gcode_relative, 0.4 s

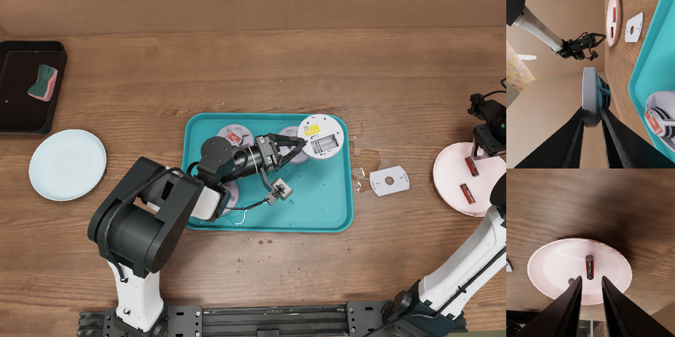R 344 -492 56, -18 -3 -98, 19 -98 -1, 27. L 345 -61 141, 31 -95 -1, 12 5 -99, 23. Camera 63 35 809, 33 0 -94, -3 -100 -1

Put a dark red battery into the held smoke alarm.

T1 G91 G1 X0.8 Y0.6 Z-4.4 A0.1 B0.0 C0.0 S26.8
T2 G91 G1 X0.0 Y0.0 Z0.0 A0.0 B0.0 C0.0 S0.0
